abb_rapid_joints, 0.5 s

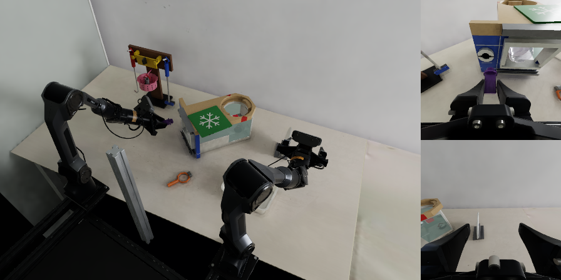R joints -28 85 -36 -51 -35 38, 396 -396 203, 94 -1 -34, -1 -100 0, 99. L joints 5 100 -36 66 -34 -35, 375 176 96, 62 -52 -58, -66 -75 -3, 24. Camera -352 -370 993, 60 27 -75, 41 -91 0
T_ROB_R: MoveAbsJ [-28.1,85.2,-35.7,-51.2,-34.9,37.6], vmax, fine, tool0;
T_ROB_R: g_MoveTo 99.3;
T_ROB_L: MoveAbsJ [5.4,100.3,-36.4,65.9,-34.1,-34.8], vmax, fine, tool0;
T_ROB_L: g_MoveTo 23.5;

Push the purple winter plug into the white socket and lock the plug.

T_ROB_R: g_MoveTo 99.5;
T_ROB_L: MoveAbsJ [5.9,102.9,-44.6,79.3,-32.7,-46.2], vmax, fine, tool0;
T_ROB_L: g_MoveTo 0.0;
